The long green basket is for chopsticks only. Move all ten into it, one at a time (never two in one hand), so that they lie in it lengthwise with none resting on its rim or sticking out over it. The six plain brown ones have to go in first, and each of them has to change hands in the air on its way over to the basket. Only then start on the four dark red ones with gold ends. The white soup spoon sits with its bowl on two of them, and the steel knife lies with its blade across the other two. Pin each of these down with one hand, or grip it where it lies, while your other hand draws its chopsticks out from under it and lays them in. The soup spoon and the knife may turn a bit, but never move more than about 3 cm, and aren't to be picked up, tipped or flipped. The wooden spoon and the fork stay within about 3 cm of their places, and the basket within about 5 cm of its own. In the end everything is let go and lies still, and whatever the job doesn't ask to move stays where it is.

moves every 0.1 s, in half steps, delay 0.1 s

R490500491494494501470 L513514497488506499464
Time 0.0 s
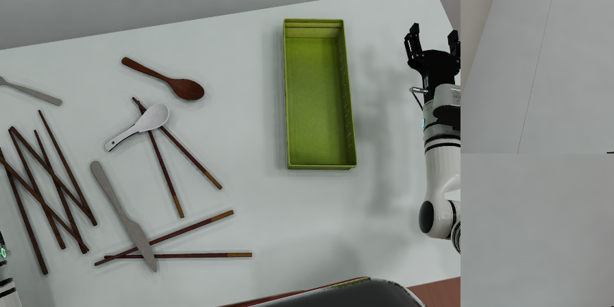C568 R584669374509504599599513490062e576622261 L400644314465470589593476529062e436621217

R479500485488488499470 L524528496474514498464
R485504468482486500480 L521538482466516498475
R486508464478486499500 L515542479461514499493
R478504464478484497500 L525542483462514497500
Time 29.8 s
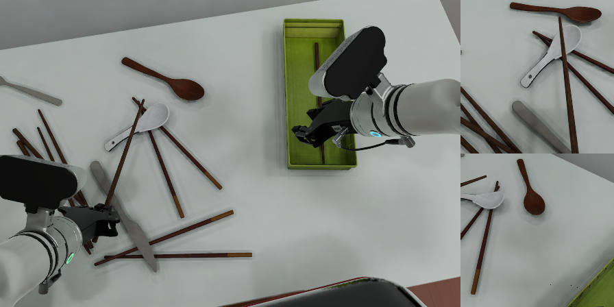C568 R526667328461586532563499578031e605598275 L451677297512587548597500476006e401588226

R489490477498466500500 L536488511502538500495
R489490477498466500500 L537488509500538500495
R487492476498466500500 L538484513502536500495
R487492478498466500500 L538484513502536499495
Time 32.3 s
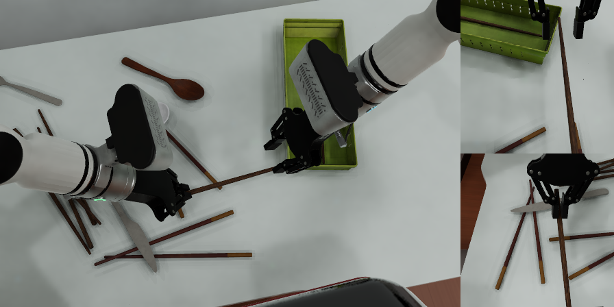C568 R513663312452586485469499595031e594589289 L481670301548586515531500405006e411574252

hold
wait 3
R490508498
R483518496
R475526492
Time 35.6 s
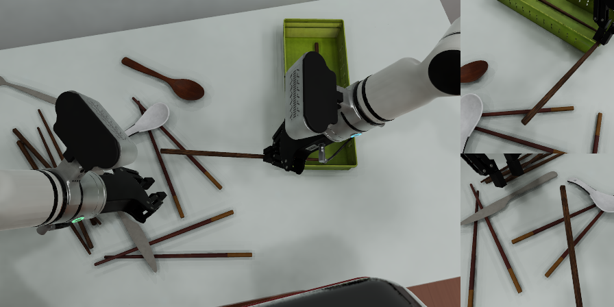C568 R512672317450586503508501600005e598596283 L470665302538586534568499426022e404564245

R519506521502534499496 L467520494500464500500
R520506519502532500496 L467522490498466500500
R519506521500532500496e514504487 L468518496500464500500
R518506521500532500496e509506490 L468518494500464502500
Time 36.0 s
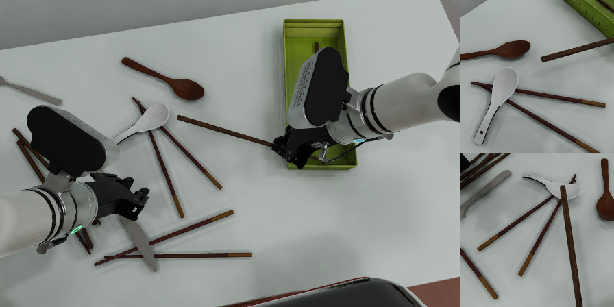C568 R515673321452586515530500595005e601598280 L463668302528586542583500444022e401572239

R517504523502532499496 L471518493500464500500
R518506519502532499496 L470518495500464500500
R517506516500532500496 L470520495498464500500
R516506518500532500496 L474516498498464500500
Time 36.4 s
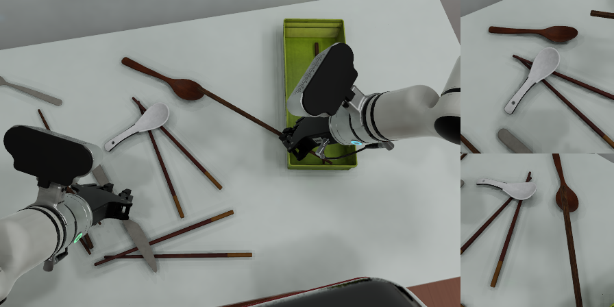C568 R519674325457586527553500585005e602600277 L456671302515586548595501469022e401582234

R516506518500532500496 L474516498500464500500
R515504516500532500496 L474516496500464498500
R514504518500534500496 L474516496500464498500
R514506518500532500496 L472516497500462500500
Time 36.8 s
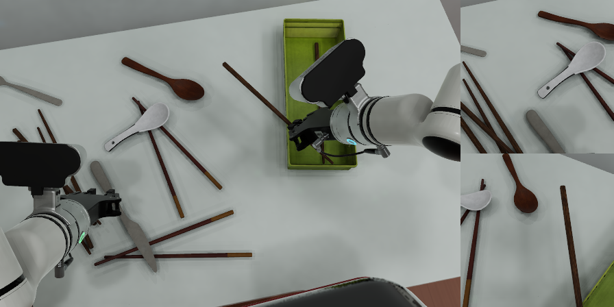C568 R523675331466586537574500567005e599605274 L448674302500586551600500499022e405591232

R514506518500532500496 L471516499500462500500
R514506518500534500496 L471516499500464500500
R514506518500534500496 L471516499500464500500
R512504517500532500496 L471516499500462498500
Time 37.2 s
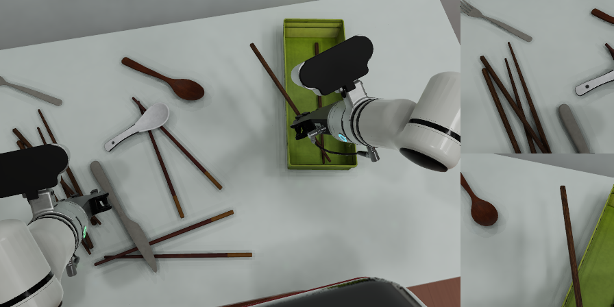C568 R527676335477586545589500546005e593610273 L441677302486586549596501527022e410598232

R514504518500532500496 L471516499500462498500
R512504519500534500496 L467518498498462500500
R511504515500528500496 L469522499498470500500
R505504512500520500496 L473522502500480500500
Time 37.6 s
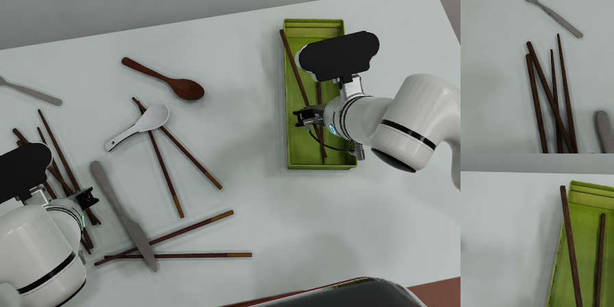C568 R530677339488586549597500523005e587613273 L434681302474586543586500552022e414603233

R506504510498516500496 L475518500500486500500
R504502507500512500496 L480514499500488498500
R501500504500508500496 L487510501500492498500
R503502503500510500496 L489510502
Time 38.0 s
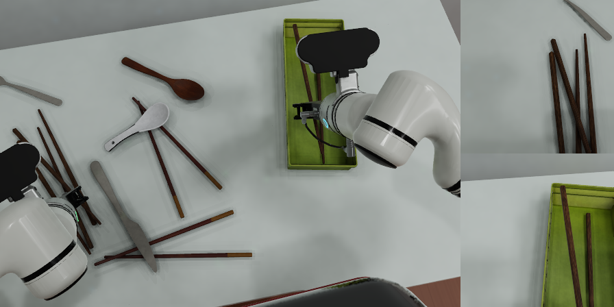C568 R531677341493586550599500513005e583614273 L429684302470586540580501559022e416604233

R504500507500512500496 L491510502
R506500508500512500496 L490510500
R506500508500512500496 L485508501
R505502505500512500496 L485508501
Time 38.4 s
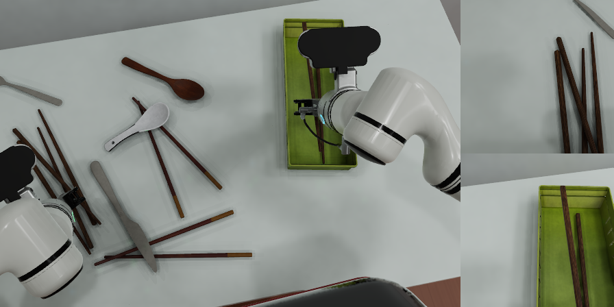C568 R533677342498586550600500504005e580614274 L427686302470587540579500561022e416605232

R503502505500508500496 L488508499502498500500e502506490
Re499492512 L494504499e504508493
Re503492511
R503498503
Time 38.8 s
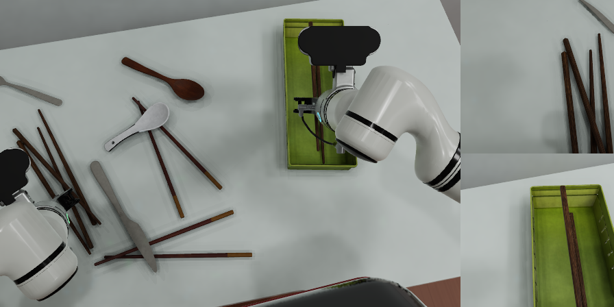C568 R533678343500586550600501499005e579614275 L425687301469586540579500561022e415605230

R503498503
hold
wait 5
R498516500 L499510506
R498532500 L495522511
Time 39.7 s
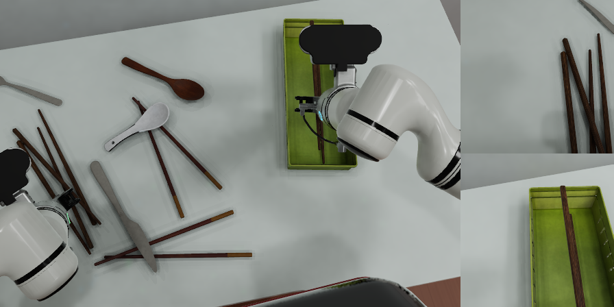C568 R533678343500586551600500500005e579613275 L425688302469586540579500561022e416605230

R501546496 L491526512
R500550498 L493526513
R501548496 L494522509
R499542496 L496518507
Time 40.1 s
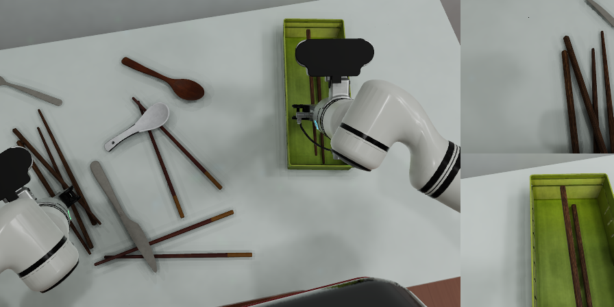C568 R533686344500586551600500500005e578615273 L424692304469586540579499562022e417606231

R499532496e497496505 L497512505
R499522498e500494510 L497508503
R503508503500500498514 L498506501498502501490
R503502503500502498511 L498508500498500501490
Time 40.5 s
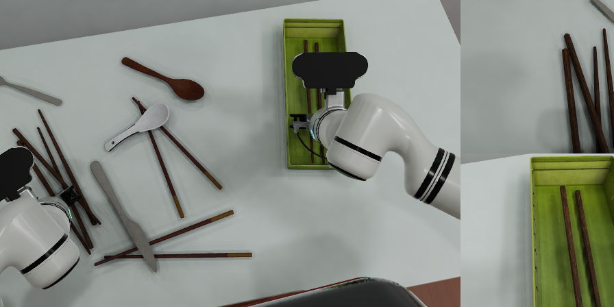C568 R533692343500586550600500500005e578615273 L423694305469586540579500561020e418607231

R500500500500502500508 L500506498500500500481
L502506499500500500486
R499480498 L500504498500500500495
R500458498e512484519 L499504498498500500496
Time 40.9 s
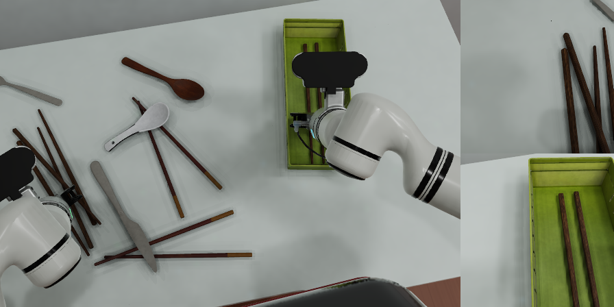C568 R533692343501586551600500499014e578615273 L423695305469586540579500561005e418607232

R500432502500498500500e518476527 L501482494
R503418503500494498500 L504460491
R495434497502484499517 L510438494500506502496
R493456488500476498517 L514432493500514502496
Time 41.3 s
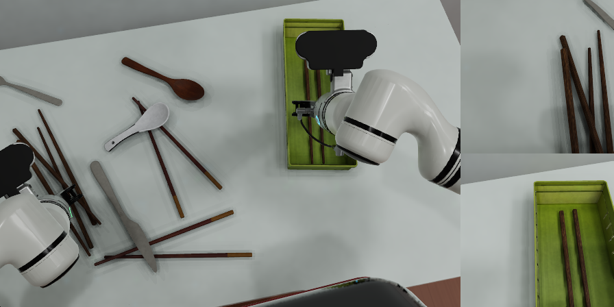C568 R532678342498586550600500503017e581611278 L425690304470587540580500560005e417605232

R497478487498482500511 L509450496502512500496
R497486487500478500500 L515472498501520502496
R490490481500468500500 L532482495500532502496
R487490478500466500500 L542486498498538500496
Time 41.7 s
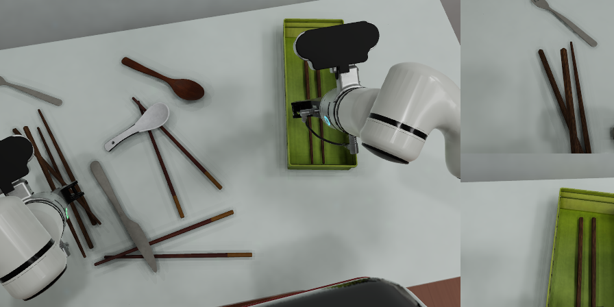C568 R529673339489586549598500521031e587608278 L430681304476586544588500548005e412601231

R488488481500466500500 L537490499500536500496
R487488478500464500500 L537492499500536500496
R489488479500464500500 L542492498500538500496
R489490479500466500500 L539492499500538502496
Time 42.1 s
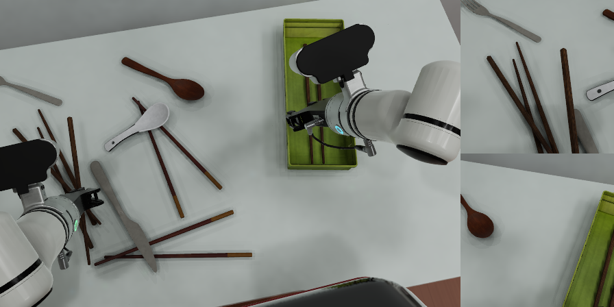C568 R526671335478586545590500544031e594605278 L438679304488586549597500525005e409598230

R489488479500466500500 L541490500500538502496
R487488478500464500500 L541490502500538500496
R486488480500464500500 L541490502500538500496
R486488480500466500500 L539490501500538500496
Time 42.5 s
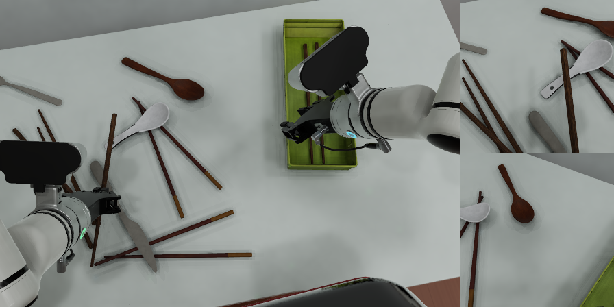C568 R522668330465586537573500569031e600599279 L449677304503586550600500493005e405592231

R488486481500466498500 L539490501500538500496
R486486480500466498500 L537490501500536500496
R486486480500466500500 L536490503500536502496
R484488480500466500500 L538490503500538500496
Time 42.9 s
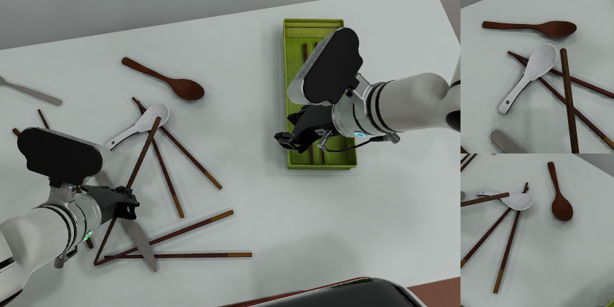C568 R518666325458587527552499585031e603593282 L458676303518586547594500465005e403585235

R486490480498466500500 L540488506500538500496
R484490480498464500500 L538488505502536500496e506466532
R484490482500466500500 L541486508502536500496e510466535
R482494479500466502500 L540490504500536500496
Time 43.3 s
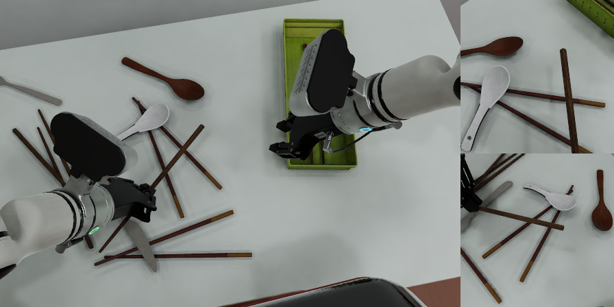C568 R515664321453587515530499595031e603589284 L467674303529586542582500443005e404579241

R483496477498466500500 L540488506500536500496
R483498477498466500500 L541486508500534500496
R477498476500464502500 L543486509500534500496
R481500477498468501500 L542488506500532498496e518508519
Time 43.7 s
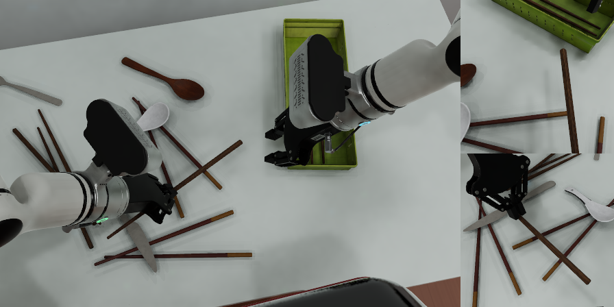C568 R512663316450587501501499600031e599587287 L476672303540587531560501420005e408572249

R484498480498474500500 L537492501499526498496e514524510
R485498484498478500500 L526500494496520499496
R490498491498488500500 L514502493496510501496
R492498492498492500500 L513498499498508500496
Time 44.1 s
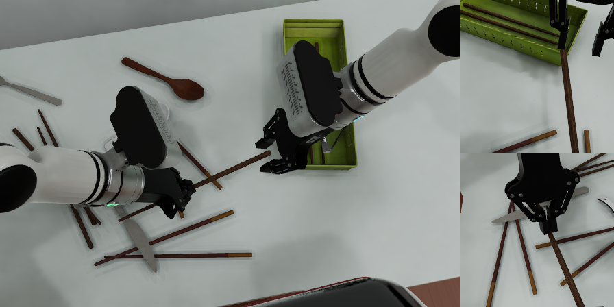C568 R509663312451587492483499599031e595587290 L483671303545586523544501410005e411573252

R492500492500490500500 L513498499498512500496
R492500492500488502500 L515498499498512500496
R492500490500488502500 L515498499498510500496
R492500490498490500500 L515498499498510500496
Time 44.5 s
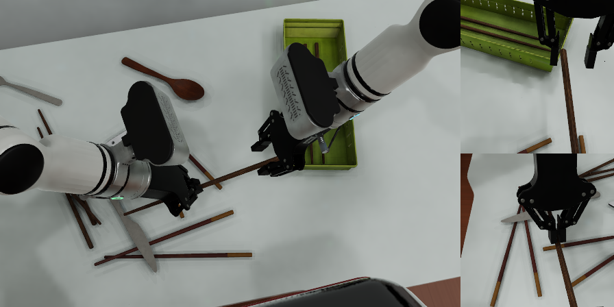C568 R508663311452587488475499597031e593587291 L486670303547586519536501407005e413575254

R492500490498488500500 L515498499498512501496
R495500495500492500500 L509500498500506502496
R497498497 L504500499
hold
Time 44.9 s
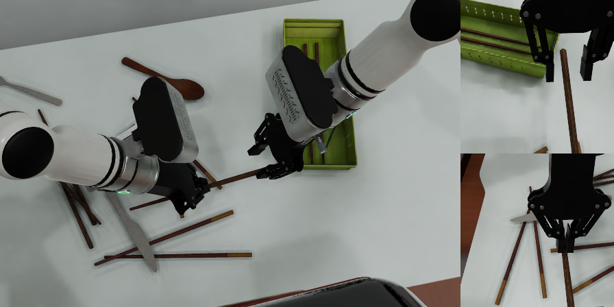C568 R507663310453587485470500595031e591587292 L488670303548586516531500405005e415575255

L496500501
hold
hold
hold
hold
